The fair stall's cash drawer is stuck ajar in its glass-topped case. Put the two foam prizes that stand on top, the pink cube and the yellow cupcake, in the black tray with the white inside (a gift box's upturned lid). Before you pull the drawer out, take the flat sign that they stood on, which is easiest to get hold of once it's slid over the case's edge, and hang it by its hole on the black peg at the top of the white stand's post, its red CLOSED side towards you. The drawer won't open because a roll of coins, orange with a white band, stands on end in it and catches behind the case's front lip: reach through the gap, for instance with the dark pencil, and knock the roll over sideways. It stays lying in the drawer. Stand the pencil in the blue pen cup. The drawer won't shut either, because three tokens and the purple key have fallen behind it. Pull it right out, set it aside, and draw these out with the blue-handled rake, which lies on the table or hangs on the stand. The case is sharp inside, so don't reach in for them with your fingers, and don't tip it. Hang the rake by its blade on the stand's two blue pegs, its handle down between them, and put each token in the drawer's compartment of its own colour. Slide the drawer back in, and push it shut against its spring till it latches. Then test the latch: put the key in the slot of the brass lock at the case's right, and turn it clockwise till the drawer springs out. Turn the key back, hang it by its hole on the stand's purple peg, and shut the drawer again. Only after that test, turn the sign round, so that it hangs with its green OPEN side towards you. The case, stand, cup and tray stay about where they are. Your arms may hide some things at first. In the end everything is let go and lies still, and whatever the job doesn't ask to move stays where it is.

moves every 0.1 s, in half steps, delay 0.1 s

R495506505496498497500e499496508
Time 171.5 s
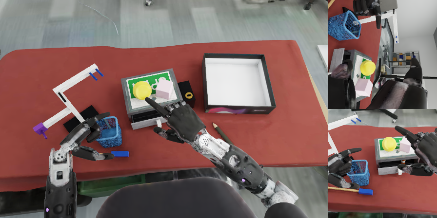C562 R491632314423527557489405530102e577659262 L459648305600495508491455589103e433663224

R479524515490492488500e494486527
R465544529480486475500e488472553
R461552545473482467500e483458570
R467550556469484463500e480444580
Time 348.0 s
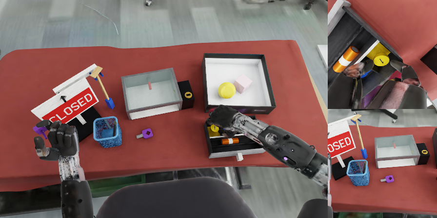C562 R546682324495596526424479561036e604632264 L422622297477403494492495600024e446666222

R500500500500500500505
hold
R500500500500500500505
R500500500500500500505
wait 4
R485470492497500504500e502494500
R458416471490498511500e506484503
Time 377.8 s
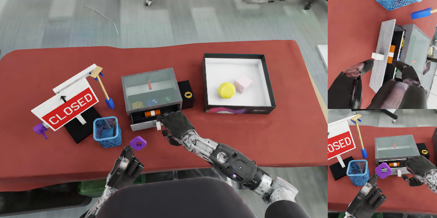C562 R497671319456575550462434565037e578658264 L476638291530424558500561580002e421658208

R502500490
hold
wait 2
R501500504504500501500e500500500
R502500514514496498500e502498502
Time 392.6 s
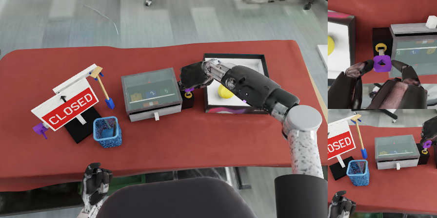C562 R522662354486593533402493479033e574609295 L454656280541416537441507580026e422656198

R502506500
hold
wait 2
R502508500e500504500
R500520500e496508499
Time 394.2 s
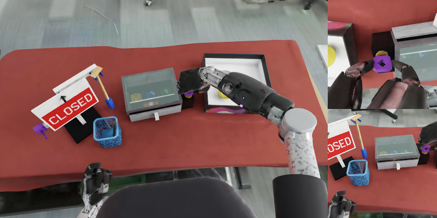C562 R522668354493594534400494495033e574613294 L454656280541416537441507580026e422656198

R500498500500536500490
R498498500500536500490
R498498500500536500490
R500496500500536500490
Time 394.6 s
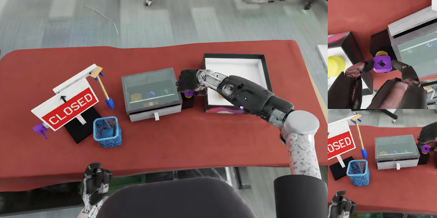C562 R522668354502594535403494522033e575614294 L454656280541416537441507580026e422656198

R500496500502536500490
R498498500502534500490
R498498500500536500490
R500498500500536502490
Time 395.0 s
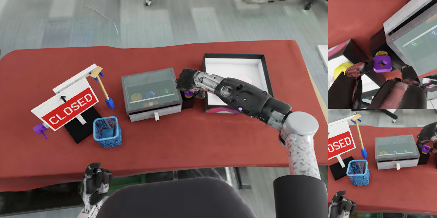C562 R522668354512593534412494547033e575616294 L454656280541416537441507580026e422656198

R500498500500536502490
R498498500500536500490
R498498500500536500490e487486506
R498498500500536500490e485482508
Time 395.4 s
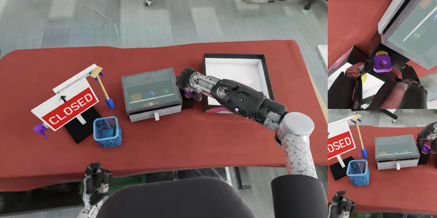C562 R522667354520594529429493570033e574616294 L454656280541416537441507580026e422656198

R498498500500518498490
hold
hold
hold
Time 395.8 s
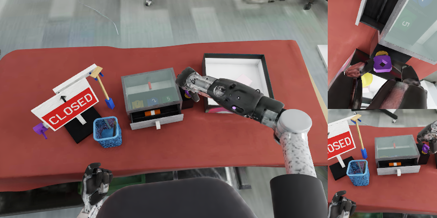C562 R522667354524593527437494578033e572615295 L454656280541416537441507580026e422656198

R500498500500484500490
R500498500500466500490
R500500500500462500490
R502500500500462500490
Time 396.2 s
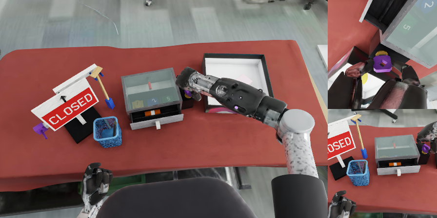C562 R522667354519593530426494567033e573614294 L454656280541416537441507580026e422656198

R502500500500462500490
R502500500500462500490
R502500500500462500490
R502500500500462500490
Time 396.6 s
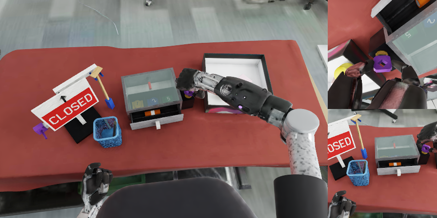C562 R522667354509594534410494542033e575613294 L454656280541416537441507580026e422656198

R502500500500462500490
R502500502500462500490
R502500502500462500490
R502500502500462498490
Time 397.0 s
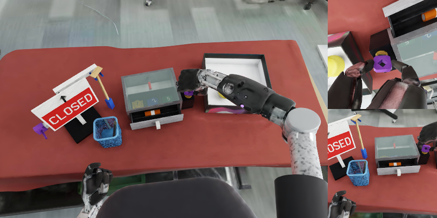C562 R522667354498594535401493514033e575612294 L454656280541416537441507580026e422656198

R502500502500464498490
R502500502500464500490
R502500502502462500490
R502498502502462498490
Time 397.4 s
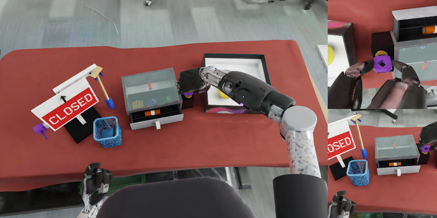C562 R522667354488594533401493485033e573610295 L454656280541416537441507580026e422656198

R502496502500486498490e489484504
R502492502500508500490e498484502
R502486502502508500490
R502480502
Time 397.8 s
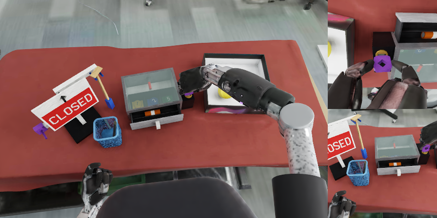C562 R522667354486594532403494477033e572608296 L454656280541416537441507580026e422656198

R500476502
R500474502500502500490
R500476502
R500476500
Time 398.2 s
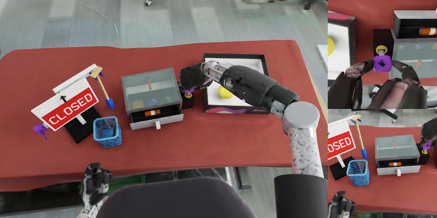C562 R523662354487594533403494479033e572606295 L454656280541416537441507580026e422656198

R498486498e500482500
R498494500e498486502
hold
hold
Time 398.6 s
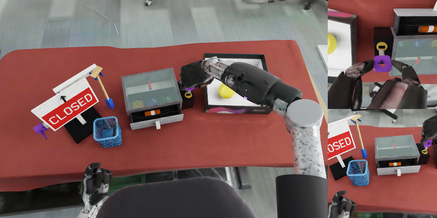C562 R523660354487594533402494479033e573603295 L454656280541416537441507580026e422656198

hold
L502500500500502502500e498500502
L504500503497506506500e496498499
L505500505492512511500e494496497
L505500507489514517500e491492495
L505502507484516522500e487490492
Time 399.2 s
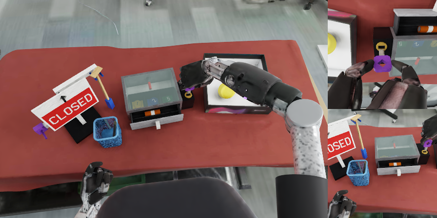C562 R522660354487594533402494479033e573603295 L455656281548421537445506584026e421656198

L505504507482520526500e485488490
L505506505479520529500e485486490
L504510503477520533500e484486487
L500514500472520534500e484484487
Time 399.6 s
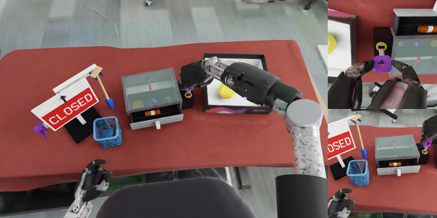C562 R522660354487594533402494479033e573603295 L457657283568438539457510590026e418653196

L496516499470518536500e484482487
L492518497470514536500e484482487
L487520494470512536500e483482489
L483522491470510536500e483482489
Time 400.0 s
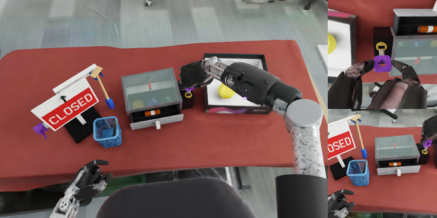C562 R522660354487594533402494479033e573603295 L456661282586468540465520591026e415650193

L479520493472508534500e485484492
L479518493475504531500e487486492
L479514493478502527500e489486492
L481512493481500521500e491488495
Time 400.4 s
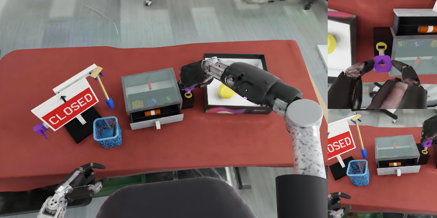C562 R522660354487594533402494479033e573603295 L453666281592498539464530588026e412647192

L485508494487500516500e493492495
L488504496493500509500e496496497
L494500499e498498500
hold
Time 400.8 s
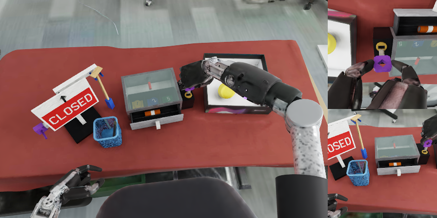C562 R522660354487594533402494479033e573603295 L450667280592510538461534585026e411645191

hold
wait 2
R477484492497502510490e500498500
R429444475487504530490e500494500
R399410460483500544490e500492500
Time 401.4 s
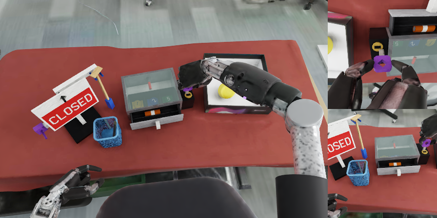C562 R518657352481593530403487480033e572603295 L450667280592510538461534585026e411645191

R420420465487498534490e500494500
R468462485494498513490e500496500
R496492497
hold
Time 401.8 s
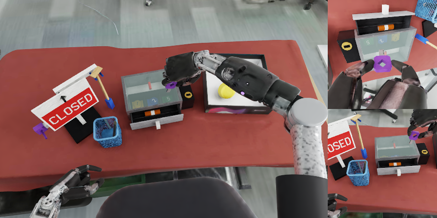C562 R505645347463590523407467481033e572602295 L450667280592510538461534585026e411645191

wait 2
R486516486498498502490e496512501
R444556445490492502490e485542506
R394596387479484505490e469584505
R364604333472480510490e458616496
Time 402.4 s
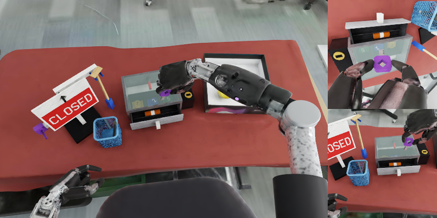C562 R497653339462591517409465479033e570609295 L450667280592510538461534585027e411645191

R358580302467484517490e456632481
R371538300464490525490e455632465
R397498326465496527490e461620453
R429474372472502524490e469592453
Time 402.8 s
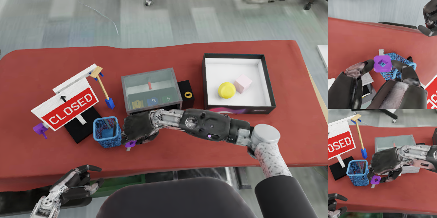C562 R470666300450586492416449481034e561633292 L450667280592510538461534585027e411645191

R461474427481504515490e481556467
R488488474493502505490e492522485
R499498496
hold
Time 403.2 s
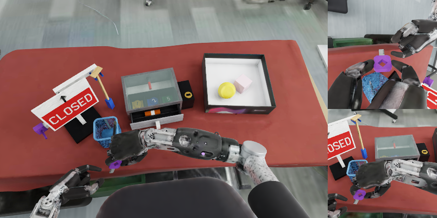C562 R462662287442580484421440488034e557644286 L450667280592510538461534585027e411645191

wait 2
L519504509e509512509
L553508524504500499500e524534526
L566506528509502497500e530538531
L538500516e515520519
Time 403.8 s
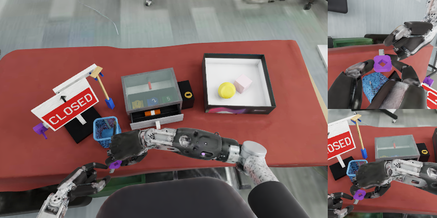C562 R462662287442580484421440488034e557644285 L456668282592510539460533586027e413648193

L509500505
hold
hold
hold
L502502500500500500471
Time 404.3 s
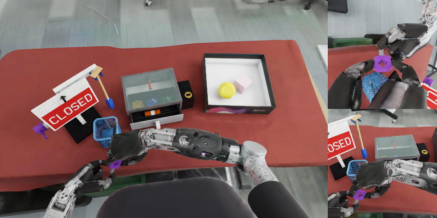C562 R462662287442580484421440488034e557644285 L459668284592508538461532586027e415651195

L502500500500500500471
hold
hold
hold
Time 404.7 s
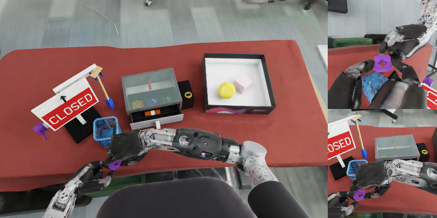C562 R462662287442580484421440488034e557644285 L459668284592509539461532586003e415651195

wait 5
R500500502500500500524
R500500502500500500524
R500500500500500500519
R500500500500500500506
R500500500500500500505
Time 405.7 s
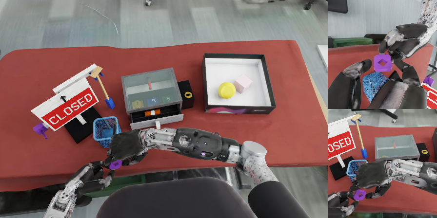C562 R462662287442580484421440488044e558644286 L459668284592508538461532586003e415651195

R500500500500500500505
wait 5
R510486502e510494503
R527462508e525484508
R531456509e529482509
R516476504e516490504
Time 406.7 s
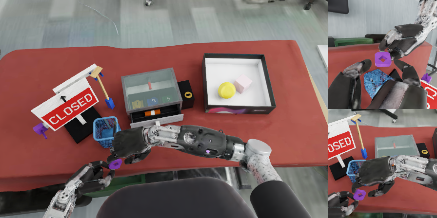C562 R466658288442580484421440488045e560643286 L459668284592508538461532586003e415651195

R504494501
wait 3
L498502502e498500502
L493504507503500494500e495498505
L482506513504498484500e490496513
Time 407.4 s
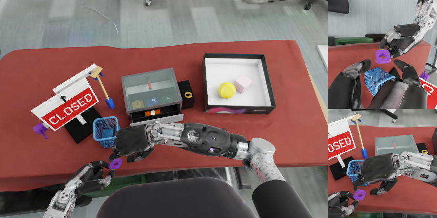C562 R467656288442580484421440488045e562642287 L459668284592507538461532587003e414650196

L470508522507496479500e483494518
L459508528512492477500e480494525
L444506534514488476500e478492527
L429504538516482476500e477490531
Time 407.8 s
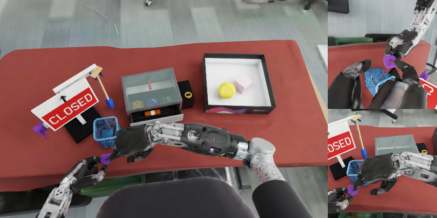C562 R467656288442580484421440488046e562642287 L451669289590489543462531587003e411649199

L415500542518476476500e477488533
L405496540521472479500e477488533
L397492537523470483500e479486531
L398490533522468487500e479486529
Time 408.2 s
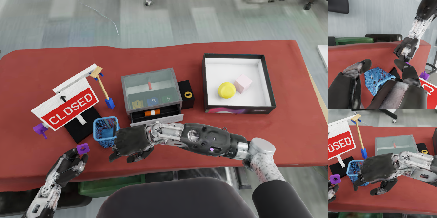C562 R467656288442580484421440488046e562642287 L433667297577466555451525584003e406647205

L403488526522468491500e482486526
L414488517517472495500e486488522
L435492512513480496500e489492517
L461494506509488497500e494496511
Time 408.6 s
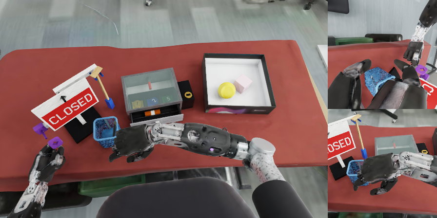C562 R467656288442580484421440488046e562642287 L414665302561452563436517575003e403645210

L486498502e497498504
L496502501
hold
hold
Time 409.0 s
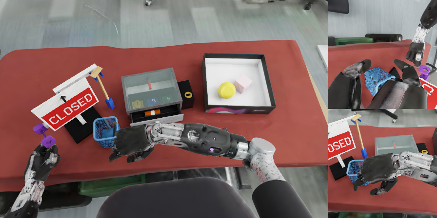C562 R467656288442580484421440488046e562642287 L410664302558450564433515573003e403644212

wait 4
L490504511e502504512
L471508532502498498500e506510537
L468506538e509510544
L484500522e504506525
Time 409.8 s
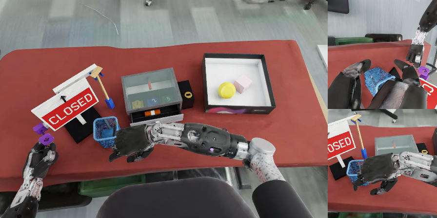C562 R467656288442580484421440488046e562642287 L407665306558449564433515573002e403645215

L495498507
L498500502
hold
hold
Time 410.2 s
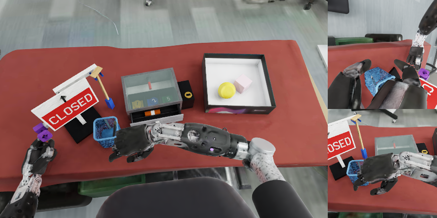C562 R467656288442580484421440488046e562642287 L406665308557449564433515572002e404646218

L500502500500500498534
L500506500500500498534
L500506500500500500518
L500504500500500500505
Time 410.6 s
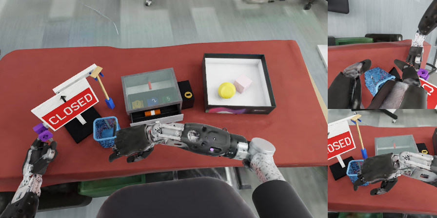C562 R467656288442580484421440488046e562642287 L405666308557449564433516572026e404646218

hold
hold
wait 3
L491508491e500502498
L472524471e503502492
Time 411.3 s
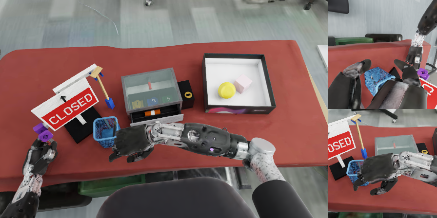C562 R467656288442580484421440488046e562642287 L405667307557448564433515573027e404646218

L467528465e503504490
L481518479e501502492
L495508493
L495508495
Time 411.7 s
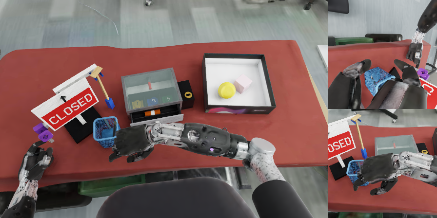C562 R467656288442580484421440488046e562642287 L402669303558448563434514573027e405647217

L495508495
L495508495
L495508495
L495510495
L495510495
L495508495
L495508495
L495510495
L495510495
L495508495
L495508495
L490504497496500501500e499500494
L478488497491504507500e496496489
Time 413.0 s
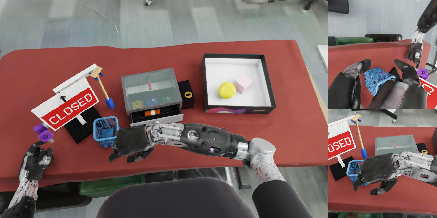C562 R467656288442580484421440488046e562642287 L401669303558448563434514573027e404646217

L464466495488510512500e490490484
L453448493487512516500e487486482
L447446488485510518500e487484482
L451452486485506516500e488486484
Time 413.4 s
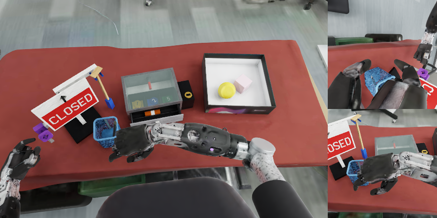C562 R467656288442580484421440488046e562642287 L394662302567460562438516577027e403645215

L465468489490502511500e494492489
L485486494e497496495
hold
hold
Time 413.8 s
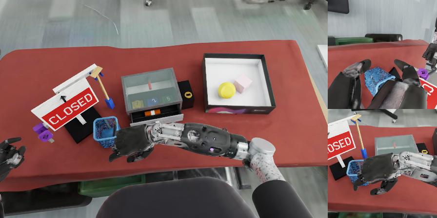C562 R467656288442580484421440488046e562642287 L388657301570467563438516577027e402643213

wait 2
L505496505498502500500e500500500
L520480517495506503500e499500504
L536458532493508509500e501502506
L547438540492508515500e502502510
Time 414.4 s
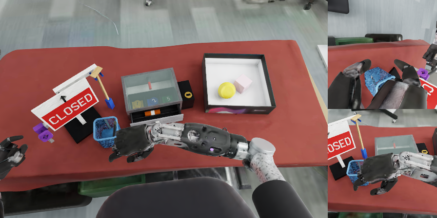C562 R467656288442580484421440488046e562642287 L391654303573471562440518578027e402643213

L551428538491506521500e502504512
L549424534492502527500e502504512
L544424527494498527500e502504512
L538430518496496526500e502502512
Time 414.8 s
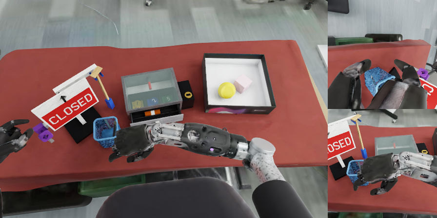C562 R467656288442580484421440488046e562642287 L401640310578489562439515578027e402644215

L527444510499494522500e502502510
L515464506500494514500e501502506
L506484503e501502504
L500496502
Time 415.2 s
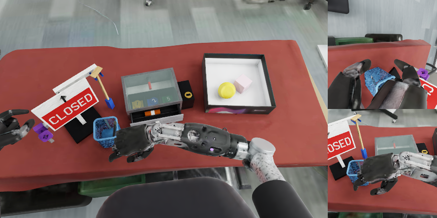C562 R467656288442580484421440488046e562642287 L406631312576501565435509576027e402644216

hold
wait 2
R512518516505504497500e508500499
R544558555519512483500e531496497
R587602594533520467500e554490494
